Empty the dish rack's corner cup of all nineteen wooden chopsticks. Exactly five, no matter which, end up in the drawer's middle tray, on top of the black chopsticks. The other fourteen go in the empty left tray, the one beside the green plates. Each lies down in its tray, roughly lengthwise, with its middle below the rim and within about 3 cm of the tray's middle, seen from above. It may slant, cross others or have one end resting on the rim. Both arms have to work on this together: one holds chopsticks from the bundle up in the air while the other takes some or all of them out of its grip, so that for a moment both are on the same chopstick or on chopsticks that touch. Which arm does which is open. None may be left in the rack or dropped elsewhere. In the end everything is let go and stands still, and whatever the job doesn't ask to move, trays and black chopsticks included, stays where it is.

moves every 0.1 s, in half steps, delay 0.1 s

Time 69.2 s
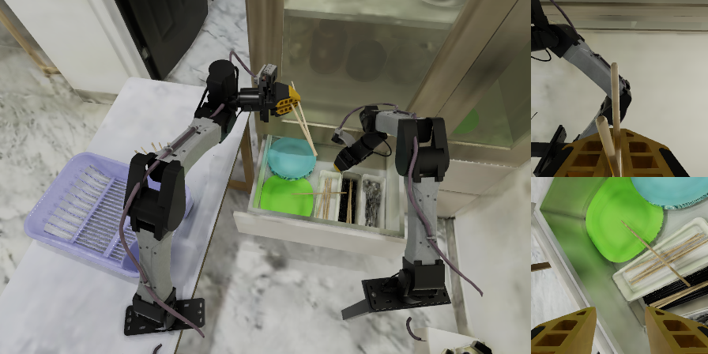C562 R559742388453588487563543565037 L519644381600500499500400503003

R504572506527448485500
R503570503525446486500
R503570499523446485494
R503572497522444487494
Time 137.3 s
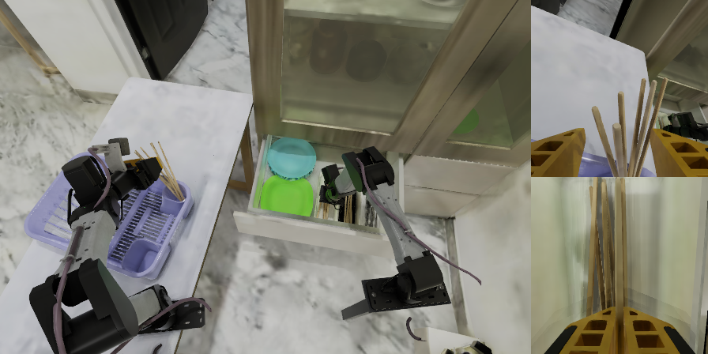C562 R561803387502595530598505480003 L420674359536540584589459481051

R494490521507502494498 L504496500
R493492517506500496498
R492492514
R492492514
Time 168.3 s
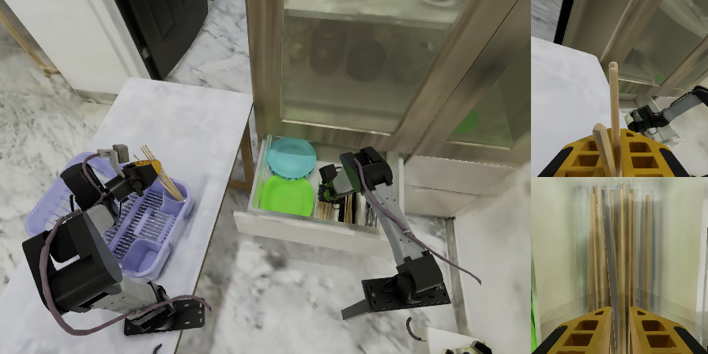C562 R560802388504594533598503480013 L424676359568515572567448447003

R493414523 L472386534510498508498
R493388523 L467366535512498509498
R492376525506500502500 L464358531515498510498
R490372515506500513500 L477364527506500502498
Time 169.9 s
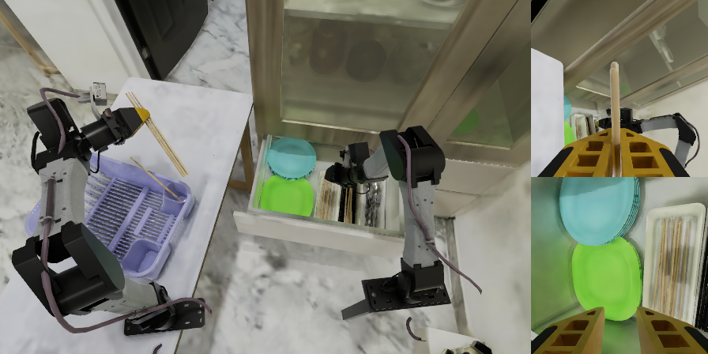C562 R554754387458582538586550487029 L430640370576516563545417466003

R492406482505492536500 L570470508476512478498
R491400486505492536505 L572474509476512480498
R489398483504492538505 L572476513481510484498
R490398477502492539500 L578478515482510486498
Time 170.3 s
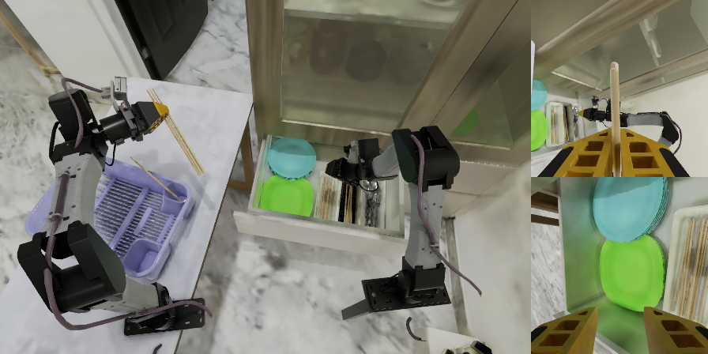C562 R552742386444573539576564491037 L444638371583514554534410471003

R493422478501494530500 L551484513485504490498
R492418476499492530505 L550486515483504489498
R492410471498492532505 L557486518485504490498
R492394471501490535500 L576488519484508487498
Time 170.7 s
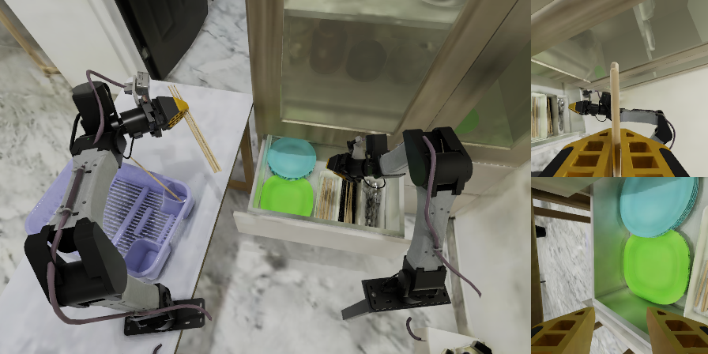C562 R550732384433565536567574493041 L456637372587513547527407475003

R495412479502494529500 L552488516487504490498
R495412474500492528505 L552492516482504491498
R494410466497490529505 L559492519485504490498
R494396466498490532500 L576490521487508490498
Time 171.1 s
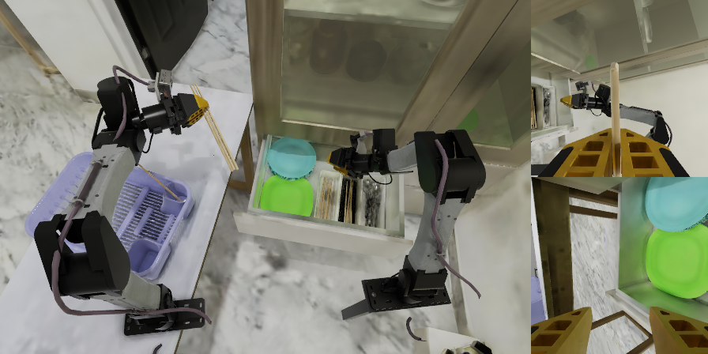C562 R549721382424556533557582494046 L467638374591512540521405479003

R495412474503492525500 L552490516487504490498
R494414472501492526500 L551492518486502492498
R494412466498490527500 L559492521487502490498
R495398464497490529500 L576494521487506490498
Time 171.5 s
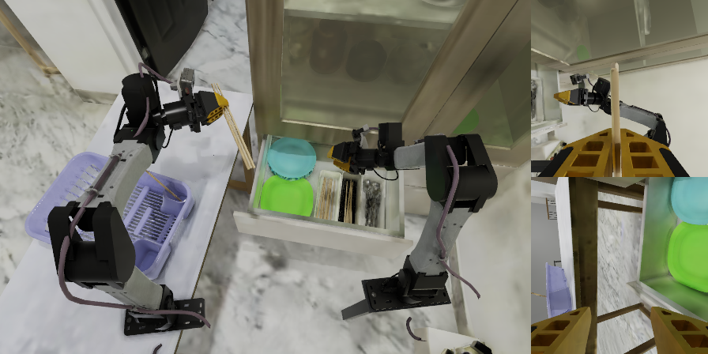C562 R547709380417547530548588496046 L479639375594510534516403483003

R497414473501492524500 L554494517488502493498
R497412475501492524508 L550494520488502493498
R496408471499490525508 L558490522490502492498
R496390471502490529500 L577494523487506489498
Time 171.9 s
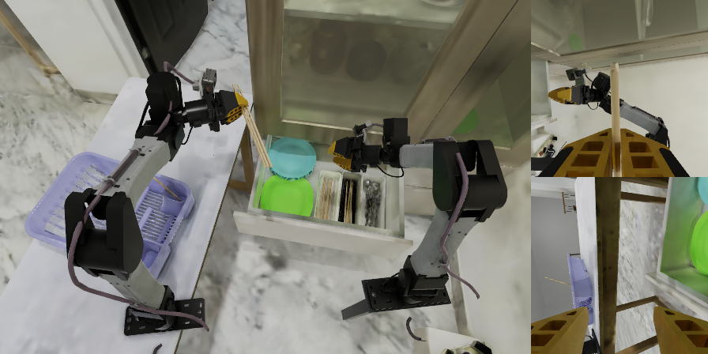C562 R545699376411539525539592495053 L490641377596508528512402487003

R498404482506492524500 L556496517488504493498
R498400482506492524505 L552496520486502492498
R497398480503492525505 L560490523488502491498
R496380477504490527500 L577492523487504489498
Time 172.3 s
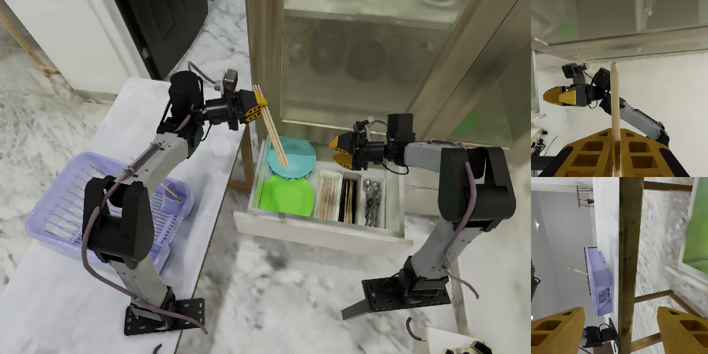C562 R543689373407530522530595496058 L501643378597506522508401492003

R498398482506492524500 L557496518488504493498
R498400482503490525500 L554498521486502492498
R498398478501490526500 L560492523488502491498
R497382475503488527500 L574494524487504490498
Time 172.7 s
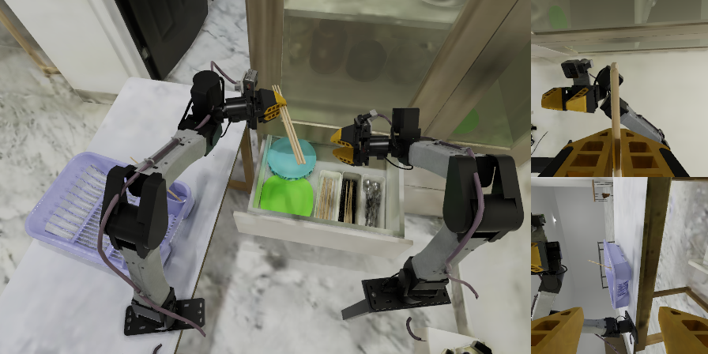C562 R542677372404520519520598496058 L512645380599503517504400497003

R499398476504490523500 L557496518488504493498
R496402473500490522508 L526492516491500495498
R492402471496488522508 L502484516495496496498
R492404465489488524500 L496478516500494496498
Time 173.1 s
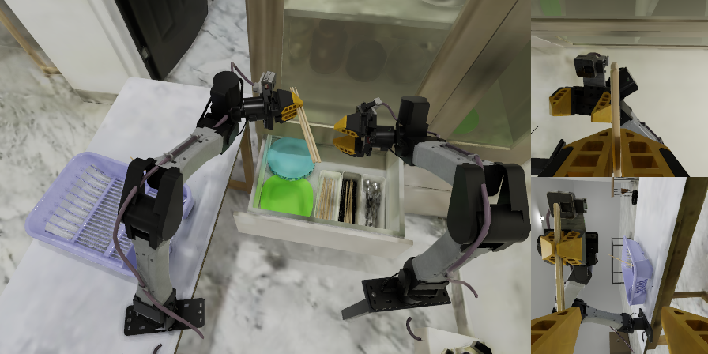C562 R541662372402508517509599507066 L520647380599502512502400503003

R493432458480488518500 L496478516501494496498
R485460460465490512500 L494482515501494498498
R481470471470492506500 L494482515501494498498
R481466478481494504500 L494482515501494498498
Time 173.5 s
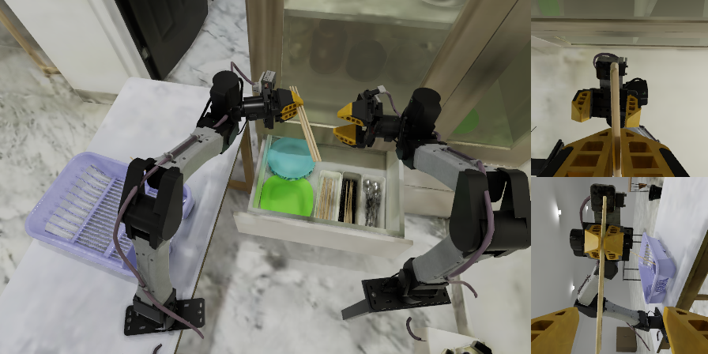C562 R538652370401501513501600502066 L520646380599501512501400503003

R485460483493496502500 L494482515501494498498
R487452489 L493482517501494498498
R490448492506500502500 L494482515501494498498
R492450493508502501500 L494482515501494498498
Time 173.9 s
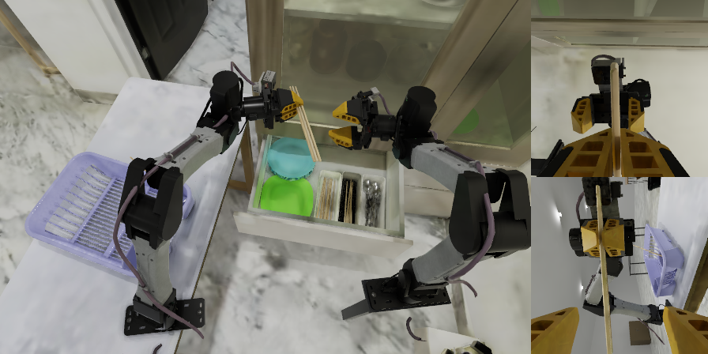C562 R536650369400501510500600495066 L520646380599501512501400503003

R494454493506502500500 L494484515501494498498
R494454493508502501500 L494484515501494498498
R492452493510502502500 L494484515501494498498
R495458492510502502500 L494482515501494498498
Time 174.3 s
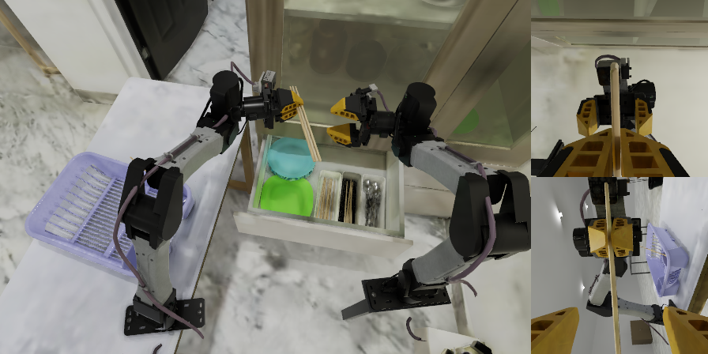C562 R534648369400501510500600494066 L520646380599501512501400503003

R498462493510502502500 L494484515501494498498
R501464492511502500500 L495486513
R501466492511502500500 L496488511
R501468492513502501500 L496488511
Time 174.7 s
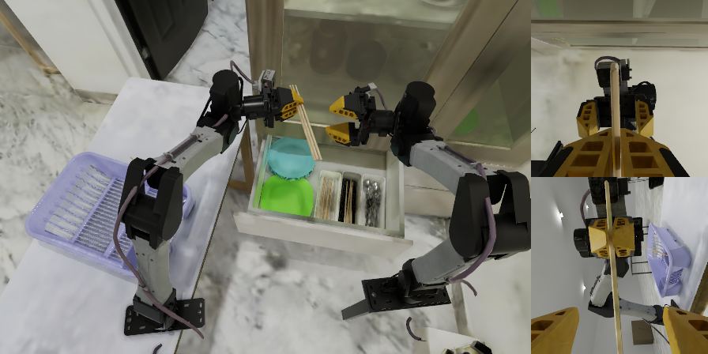C562 R534647369401501510500600492066 L520646380599501513501400502003

R501468492514502501500 L496488509
R502468490513500501500 L496490509
R502472490509500499500 L496490509
R502472490509500499500 L496490511
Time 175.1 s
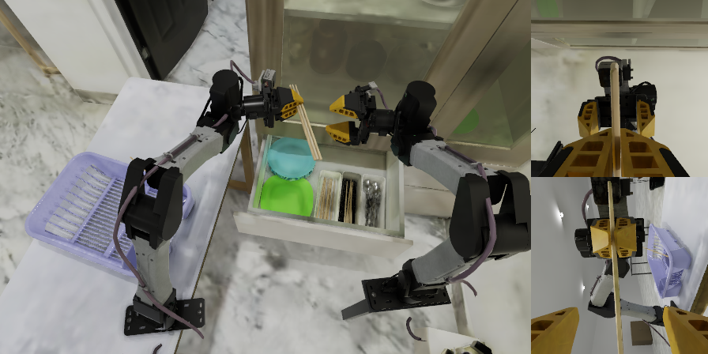C562 R534647369401501510500600492066 L520646380599501513501400502003

R502468490514500501500 L496490511
R502468490516500502500 L496490509
R502470490513500501500 L496490509
R502478490506500500500 L496490509
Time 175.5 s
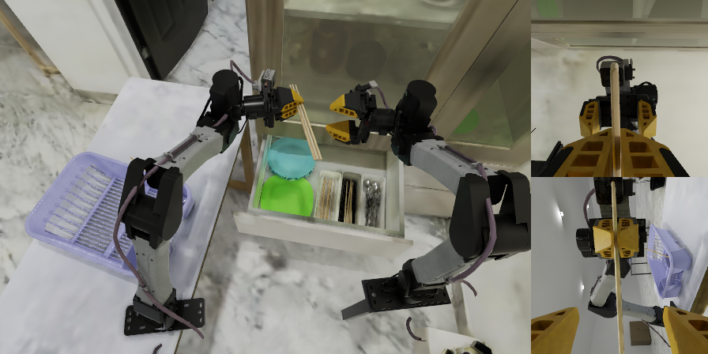C562 R534646370401500510500600495066 L520646380599501513501400502003

R502476490506500500500 L496490511
R502476490509500499500 L496490511
R502476490509500499500 L497492507
R502472490513500501500 L500496506
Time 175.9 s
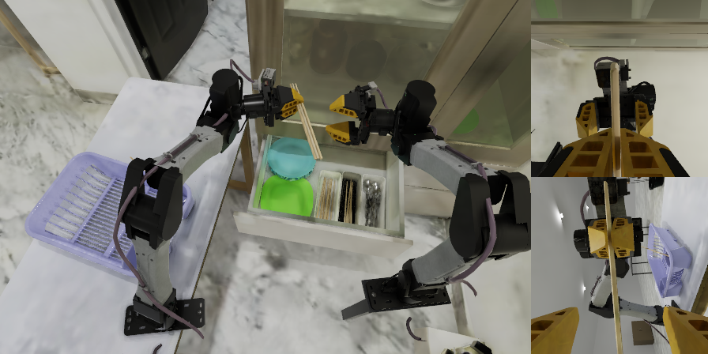C562 R534647369401501510500600492066 L520645381599501513500400502003

R502470490514500501500 L498496506
R502470490513502501500 L497496507
R502474490509502499500 L497496507
R502474490509500499500 L498496506
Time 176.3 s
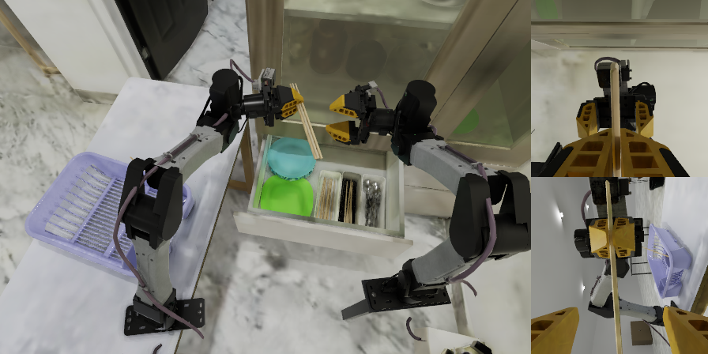C562 R534647369401501510500600493066 L520645381599501513500400502003

R502472490513500501500 L498496506
R502468490516500502500 L498496506
R502470490514500501500 L498496506
R502478490506500500500 L497496507
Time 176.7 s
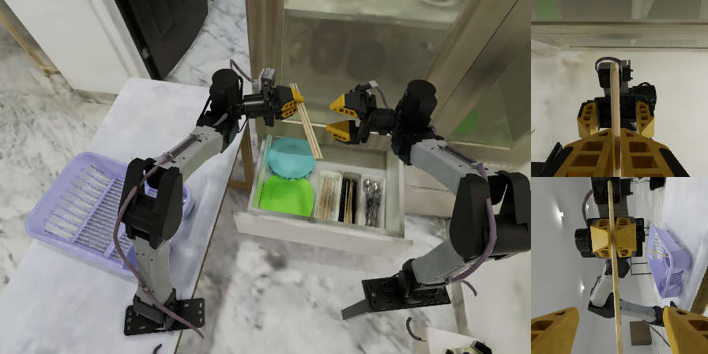C562 R534646370401500510500600496066 L520645381599501513500400502003

R502480490 L498496506
R502478490506500500500 L499498504
R502478490508500501500
R502478490508500501500
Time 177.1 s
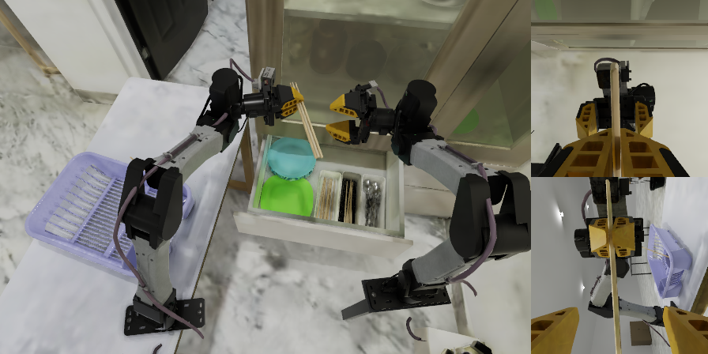C562 R534646370401500510500600495066 L520644381599500514500400502003

R472478495506502500496
R448480501504504500500
R445480504506506500500
R452482514506510500495
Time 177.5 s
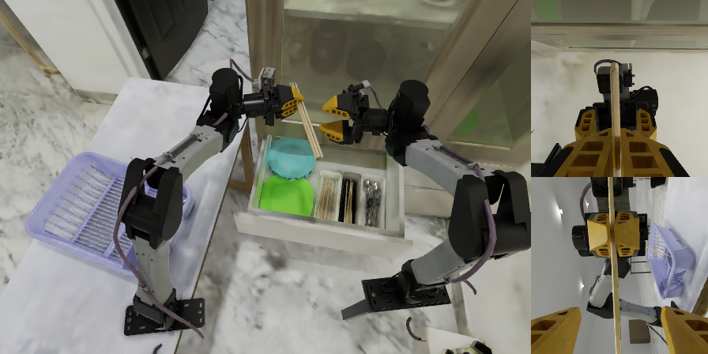C562 R527645368400500509500600497062 L520644381599500514500400502003

R462486520503512499495
R464488520503510499500
R472488517504508501500
R477490515504508501500
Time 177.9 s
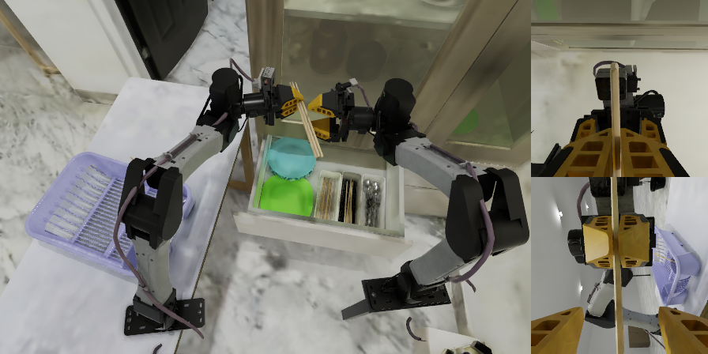C562 R520644370401501511500600497058 L520644381599500514500400502003

R482490512502508501500
R489488511504506500500
R490486509504504500500
R488488508
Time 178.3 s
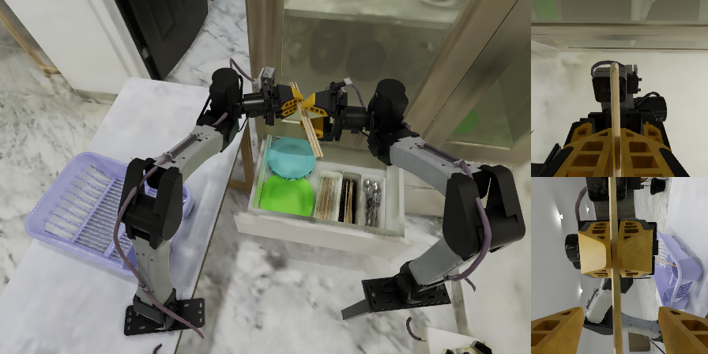C562 R518644371401501513500600497058 L520644381599501514500400502003

R484492507
R485490505
R492492505
R498490506
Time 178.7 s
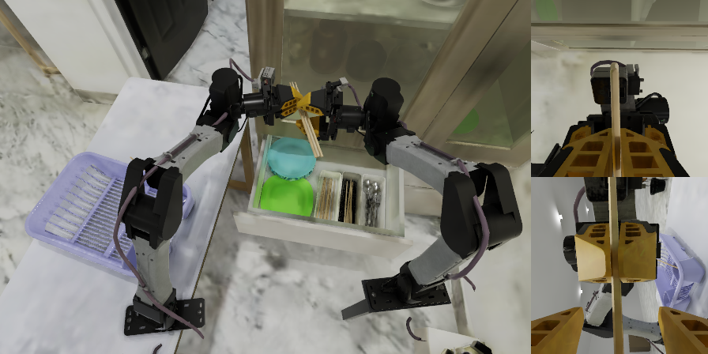C562 R515644371401501513500600497058 L520644381599501514500400502003

R500490504
R500490504
R501490503
R501490503
R501490503
R501490503
R501490503
R501490503
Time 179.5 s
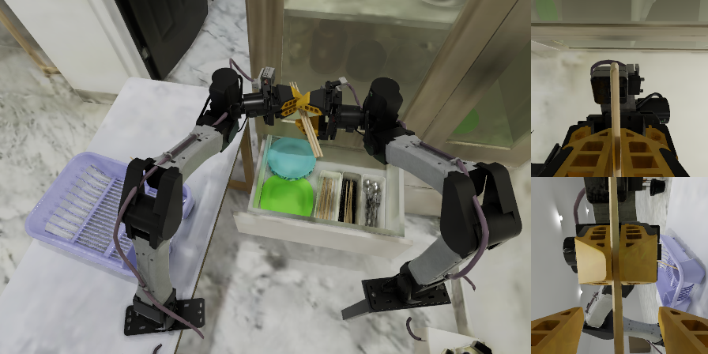C562 R515644372401501514500600497058 L520644381599501514500400502003

R502492501
R502494501
R503496499
R503494499
R501496498
R501494498
R503496499
R503496499
R501496498
R501494498
R501494498
R501494498
R501494498
R501496498
R501494498
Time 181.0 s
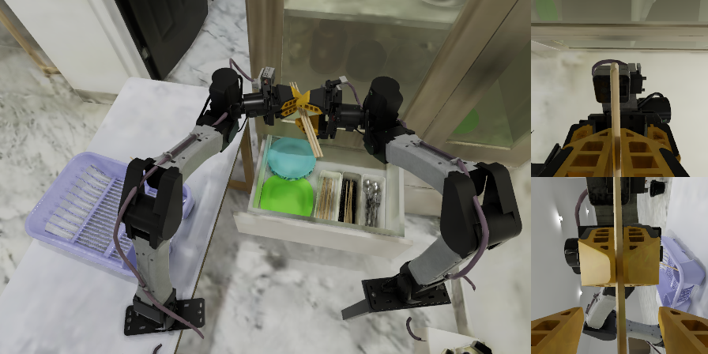C562 R515644372401501514501600497058 L520644381599501514500400502003

R501494498502500501471
R501494498502500501471
R501496498502500501460
R501494498502500501471
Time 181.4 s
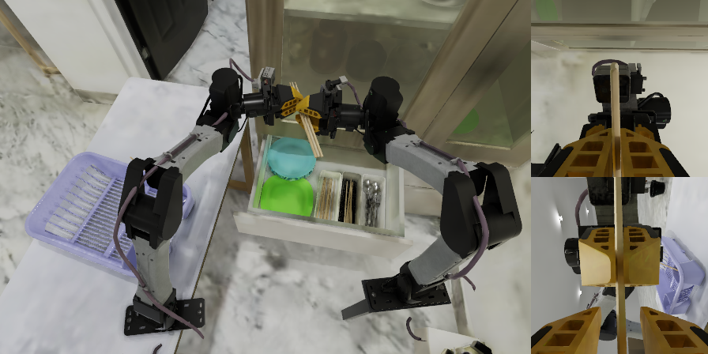C562 R515644372401501514501600497009 L520644381599501514500400502003

R501496498502500501492
R501494498
R501494498
R501494498
R501494498 L500502500500500500531
R501494498 L500502500500500500531
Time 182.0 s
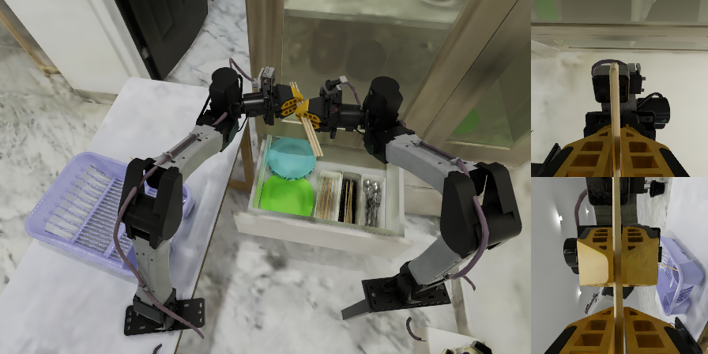C562 R515644372401501514501600498003 L520644381599500514500400503014

R501494498 L500502500500500500519
R501494498
R501496498
R501496498
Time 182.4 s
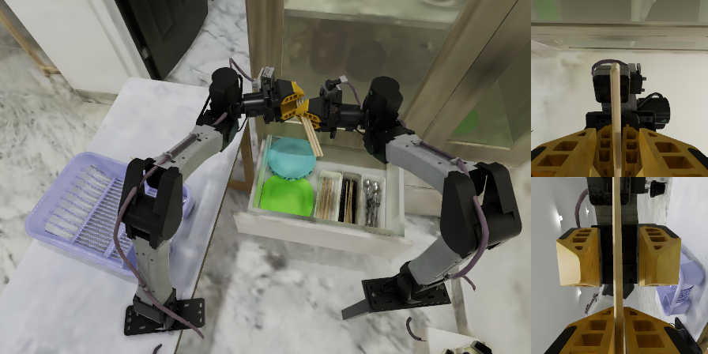C562 R515644372401501514501600498003 L520644381599500514500400503033

R527504497 L470500495500500500508
R553510495500502500498 L442500490500500500508
R576520493 L416502485
R565522489 L437488475
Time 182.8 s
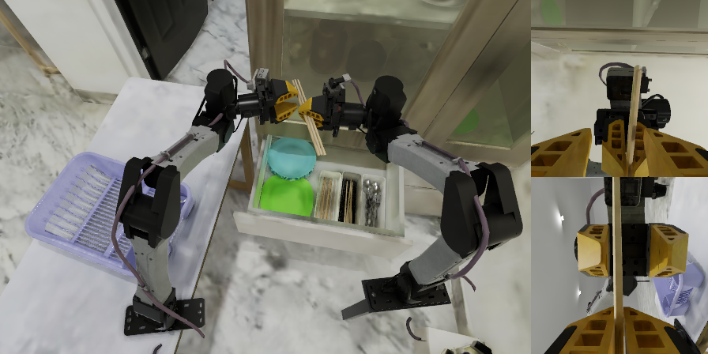C562 R520643374401500517500600500003 L513649384598502518501400506040

R549546489497502497498 L450462457510502506505
R542568493498504495498 L454450446518500514505
R549588500496508494498 L450448440525498518500
R553594508496510494498 L448448446533496521500
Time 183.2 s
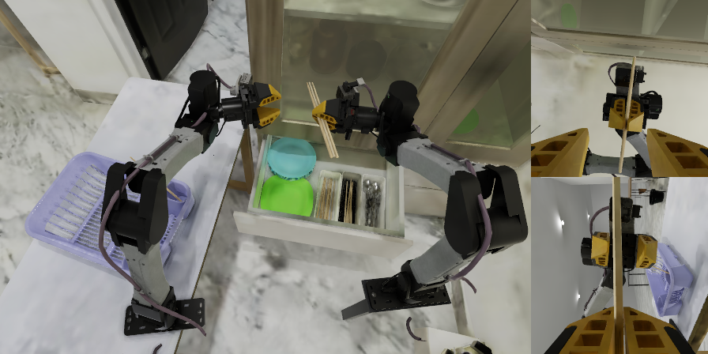C562 R527649374402501520501600501003 L505647380598510520508401509045

R551604511494510493498 L448456452534494524500
R551614513492510493498 L453464456536492525500
R550616511492510493498 L455464461537492525507
R550614509494508493498 L454464463537490527507
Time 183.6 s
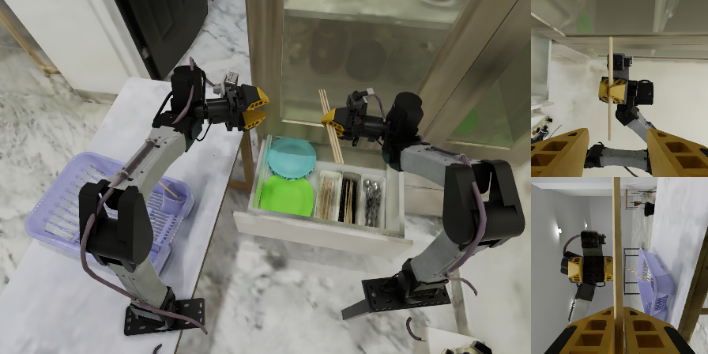C562 R535661378404503527504600502003 L496644375595521525521402502049

R549612506494508493498 L454464463534490528500
R547612505492508493498 L454460465536490529500
R544612502492508493498 L453454467537490527500
R543610500494508493498 L452450469537490527500
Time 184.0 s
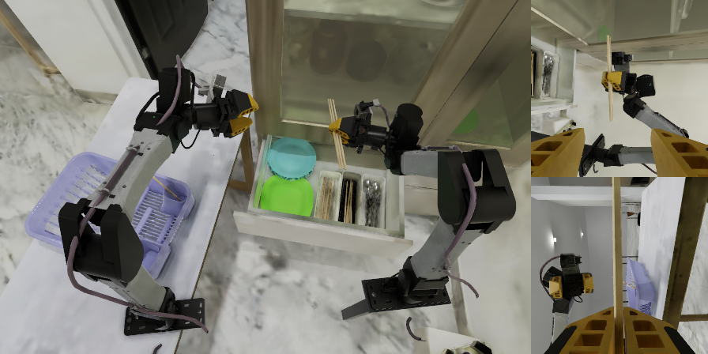C562 R541674382406506532507600501003 L489644370589534532537407497052

R542612497494508493498 L452450469536490529507
R540614496492508493498 L452450469534488528507
R538614496492508493498 L452448469534488528500
R536612495493510491498 L451450466532490529505
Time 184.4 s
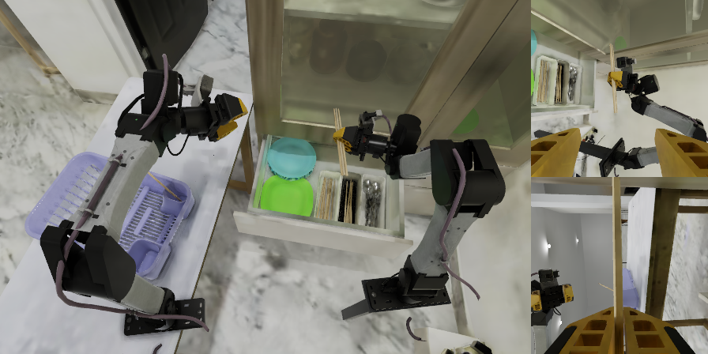C562 R547688384407509537510599501003 L481642365581543540551414491058

R534614494493510491498 L449454465529490531505
R534612494493510491498 L448458467529490531500
R534614494493510491498 L445460466528490532505
R534610496494510489498 L443462465526490532505
